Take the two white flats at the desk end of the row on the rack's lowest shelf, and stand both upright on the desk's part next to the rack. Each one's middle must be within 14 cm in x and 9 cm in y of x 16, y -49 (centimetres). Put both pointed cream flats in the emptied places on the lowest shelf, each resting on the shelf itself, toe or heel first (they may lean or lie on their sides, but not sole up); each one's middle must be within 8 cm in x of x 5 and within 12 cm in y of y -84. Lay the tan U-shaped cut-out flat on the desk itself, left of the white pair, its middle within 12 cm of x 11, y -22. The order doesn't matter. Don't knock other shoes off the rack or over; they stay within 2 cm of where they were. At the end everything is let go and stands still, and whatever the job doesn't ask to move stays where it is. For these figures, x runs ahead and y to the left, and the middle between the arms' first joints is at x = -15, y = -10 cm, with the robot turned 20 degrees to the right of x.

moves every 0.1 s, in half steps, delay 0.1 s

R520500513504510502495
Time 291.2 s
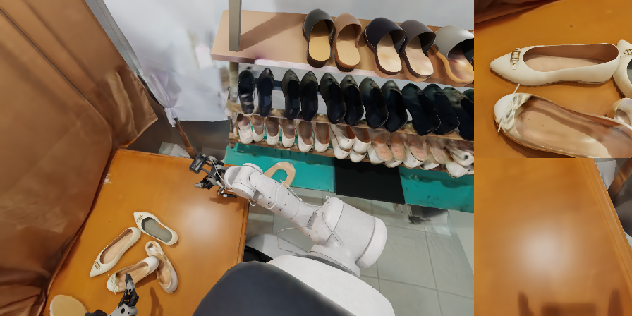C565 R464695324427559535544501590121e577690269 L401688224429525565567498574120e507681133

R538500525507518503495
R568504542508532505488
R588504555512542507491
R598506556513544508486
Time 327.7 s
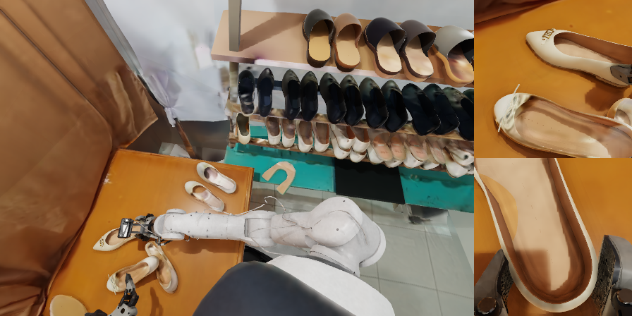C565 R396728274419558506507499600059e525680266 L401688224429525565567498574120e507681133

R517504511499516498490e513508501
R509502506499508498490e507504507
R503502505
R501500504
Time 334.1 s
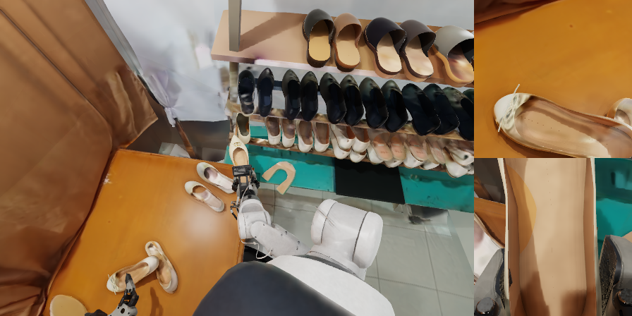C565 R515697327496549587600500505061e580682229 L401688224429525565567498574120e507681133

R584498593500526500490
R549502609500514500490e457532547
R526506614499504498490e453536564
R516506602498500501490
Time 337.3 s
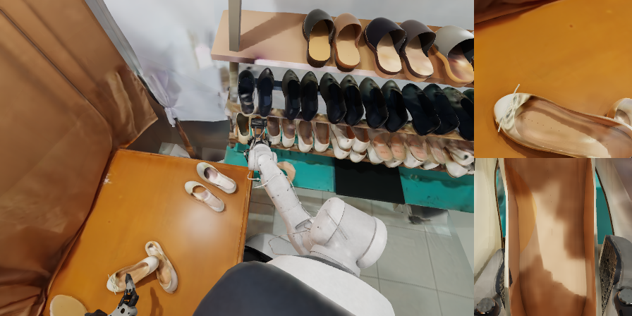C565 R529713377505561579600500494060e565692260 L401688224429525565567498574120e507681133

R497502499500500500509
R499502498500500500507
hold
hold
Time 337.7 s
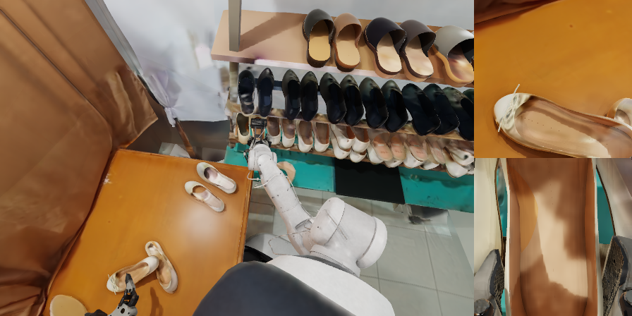C565 R529713377505562579600500494069e565692260 L401688224429525565567498574120e507681133

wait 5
R498496482
R499492465
R496486438
R498482420
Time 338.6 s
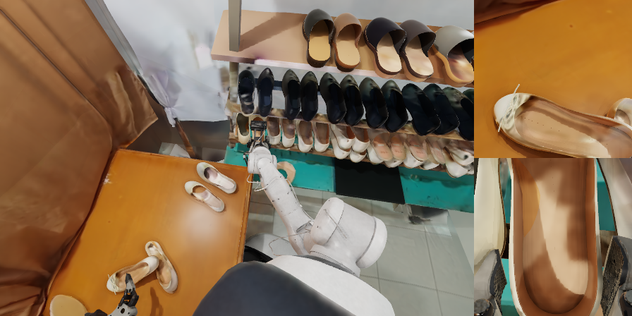C565 R529712370505561579600500493069e566691254 L401688224429525565567498574120e507681133

R506484406496500501500
R520488401493500500500
R548512402483502499500
R570536402474506500500
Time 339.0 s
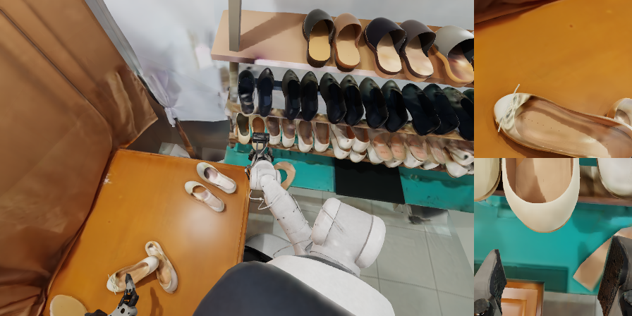C565 R532710351505566575600500493069e571688242 L401688224429525565567498574120e507681133

R561576425469508501500
R540608448468506502500e527488483
R525628469469512504500e505502508
R523626485472520501500
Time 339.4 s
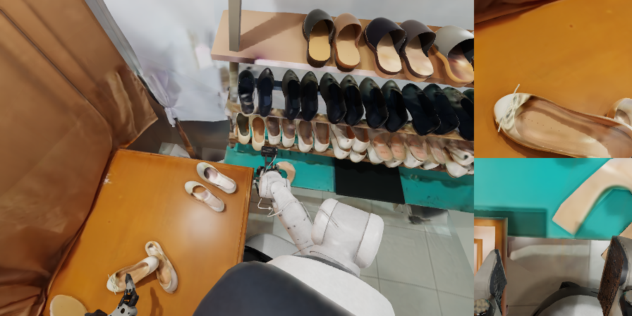C565 R540730339507581558599501487069e574686235 L401688224429525565567498574120e507681133

R517616501476532504500
R518608512480542506500
R514588517484542505500
R511572517486538504500
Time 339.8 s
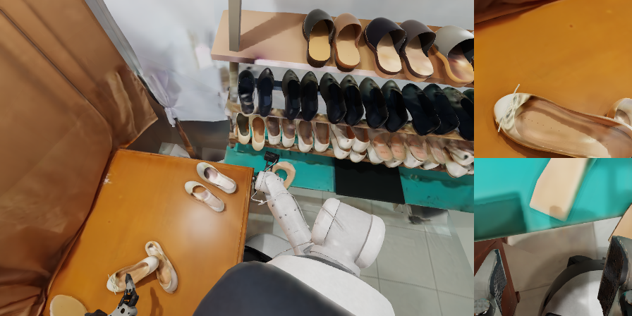C565 R544750339516588544594500466069e567688240 L401688224429525565567498574120e507681133

R507550515491528504500e431506526
R506536513494520502500e437500517
R501518504497512502500
R501506502
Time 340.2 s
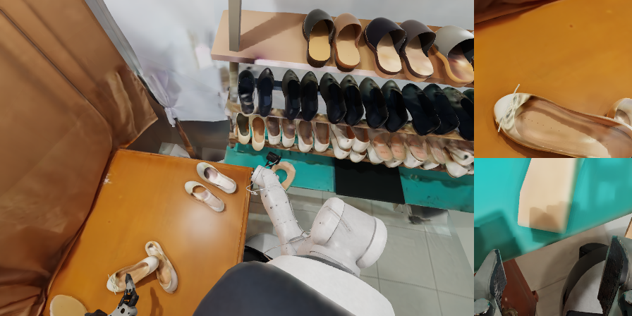C565 R545759341521591535586499450069e557690245 L401688224429525565567498574120e507681133

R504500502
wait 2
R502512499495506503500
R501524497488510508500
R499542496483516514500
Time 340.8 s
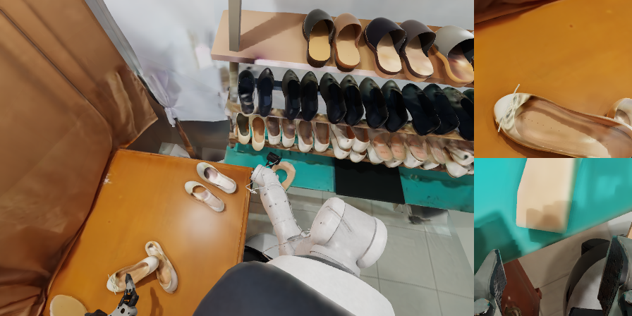C565 R545762341521593532585499447069e554690247 L401688224429525565567498574120e507681133

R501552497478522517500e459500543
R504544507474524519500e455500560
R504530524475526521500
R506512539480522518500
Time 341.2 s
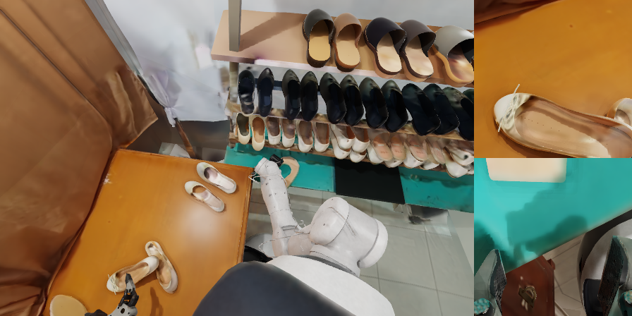C565 R545772341510599511575500433069e548690257 L401688224429525565567498574120e507681133

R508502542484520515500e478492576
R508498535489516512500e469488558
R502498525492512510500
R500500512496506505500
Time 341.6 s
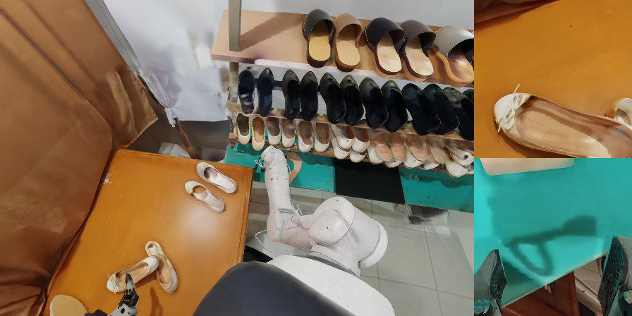C565 R547772347502600501567499426069e545689269 L401688224429525565567498574120e507681133

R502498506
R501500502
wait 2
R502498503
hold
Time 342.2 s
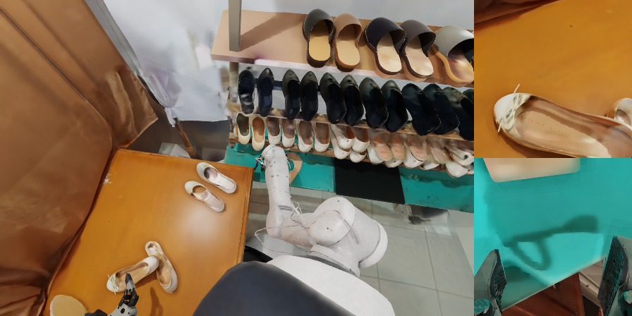C565 R547772348502600501566499425069e545689271 L401688224429525565567498574120e507681133

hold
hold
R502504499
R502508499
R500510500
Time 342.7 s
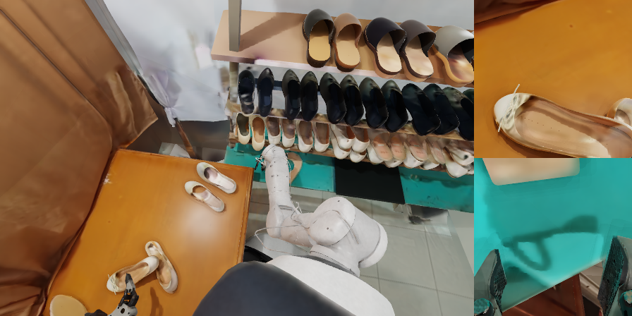C565 R547773348502600501566499425069e544688271 L401688224429525565567498574120e507681133

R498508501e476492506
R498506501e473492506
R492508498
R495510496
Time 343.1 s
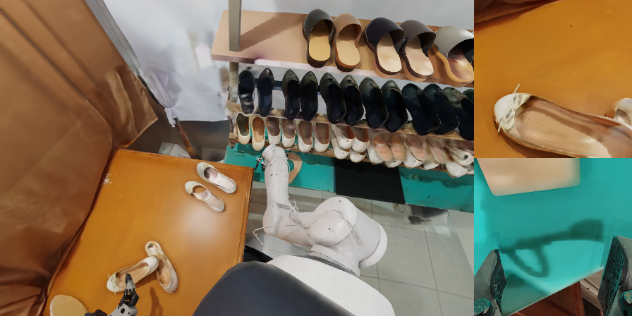C565 R547774348502600501566499425069e542687272 L401688224429525565567498574120e507681133

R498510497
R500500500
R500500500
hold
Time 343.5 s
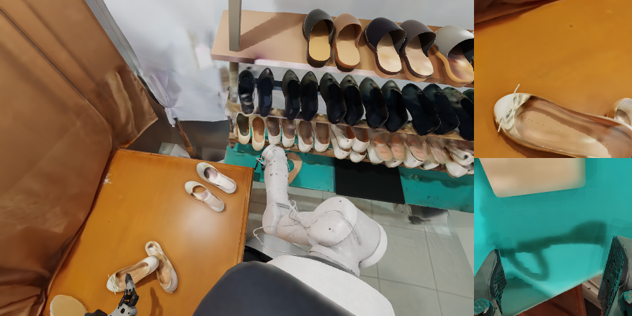C565 R547774349502600501566500425069e542687273 L401688224429525565567498574120e507681133

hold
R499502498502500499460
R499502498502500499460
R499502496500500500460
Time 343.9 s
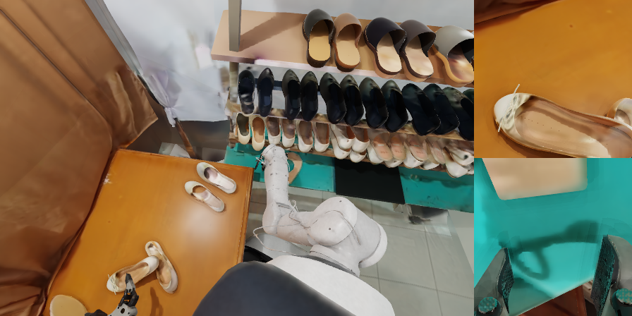C565 R547774350502600502566500425039e542687273 L401688224429525565567498574120e507681133

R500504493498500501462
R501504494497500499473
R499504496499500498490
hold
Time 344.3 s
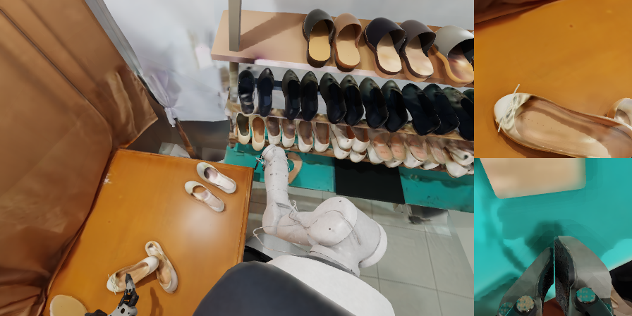C565 R547774349502600502566500425000e542687273 L401688224429525565567498574120e507681133

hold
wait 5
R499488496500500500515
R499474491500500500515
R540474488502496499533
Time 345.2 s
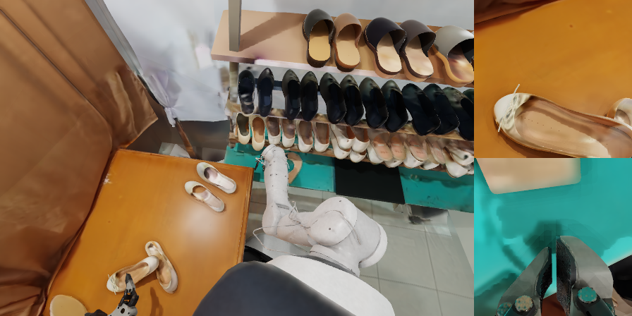C565 R547772347502600501566499425012e543688271 L401688224429525565567498574120e507681133

R578482485503494498523
R608494480503494498531
R611498480503494498520
R603500483502496496523
